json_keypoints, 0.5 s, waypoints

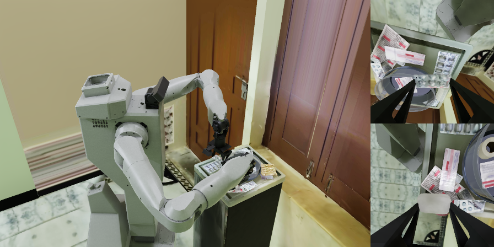R 490 -184 63, -23 26 -94, 75 66 -1, 61. L 429 -14 94, 1 -1 -100, -71 70 -1, 73. Base. Head -6 47. Camera 311 -1475 1309, -3 82 -56, 100 4 0
{"right": {"points": [517.2, -214.8, 175.4, 459.0, -210.8, 63.0, 520.1, -157.3, 62.6]}, "left": {"points": [427.9, -13.8, 213.7, 395.5, 18.2, 93.3, 462.0, -47.0, 94.1]}, "base": [0.0, 0.0, 0.000], "head": [-0.100, 0.827]}

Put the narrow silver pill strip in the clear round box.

{"right": {"points": [517.2, -214.8, 175.4, 460.7, -209.3, 62.9, 518.4, -158.8, 62.5]}, "left": {"points": [569.8, -6.1, 201.5, 546.4, 29.3, 81.0, 597.2, -42.5, 82.1]}, "head": [-0.100, 0.829]}
